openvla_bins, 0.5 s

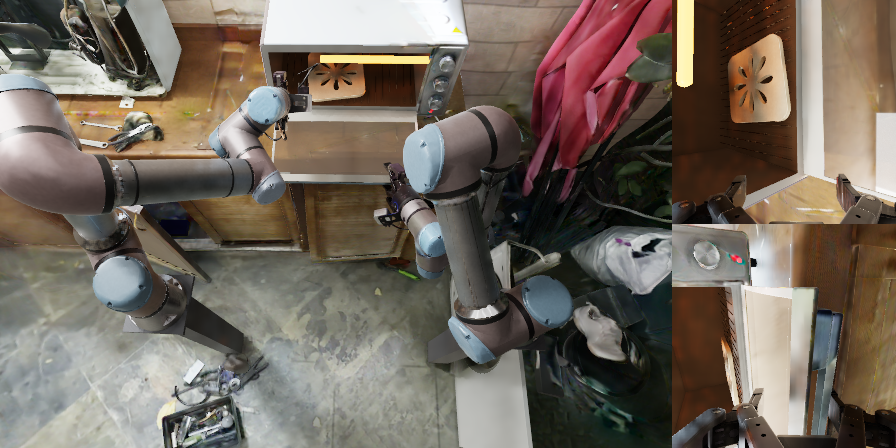R 150 -146 1226, -33 -63 71, 0 75 66, 64. L -146 -347 1163, 1 -32 95, -2 95 32, 88. Camera 1122, 0 -39 -92

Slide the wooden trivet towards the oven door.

128 128 128 128 128 128 184 141 128 134 131 129 128 255
